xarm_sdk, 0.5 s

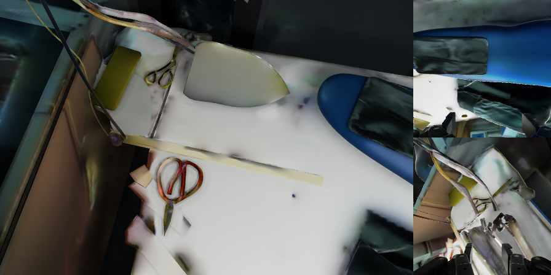R 349 -226 215, 58 -23 -78, -71 32 -62, 42. L 370 368 436, 48 0 -88, 0 100 0, 88. Camera 948 -15 862, -38 -17 -91, -47 88 3
right.set_servo_cartesian([349.1, -225.6, 214.6, -141.5, 1.2, -113.4])
right.set_gripper_position(410)
left.set_servo_cartesian([369.8, 368.0, 435.5, 179.8, 28.5, -179.8])
left.set_gripper_position(850)

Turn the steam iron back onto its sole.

right.set_servo_cartesian([330.2, -198.3, 85.8, -138.0, -16.4, -93.0])
right.set_gripper_position(402)
